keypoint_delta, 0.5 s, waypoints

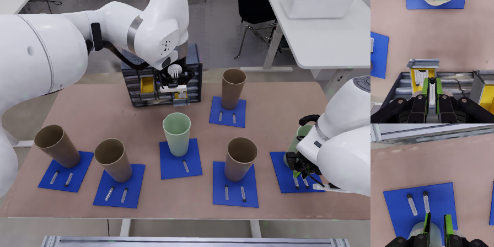R 328 617 272, 0 100 -4, -99 1 14, 21. L -46 547 564, -1 99 10, -100 0 -10, 8. Camera 717, -2 80 60, 100 2 0

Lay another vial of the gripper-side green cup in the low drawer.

R522549493496501503505501501 L516509521508501500493501498
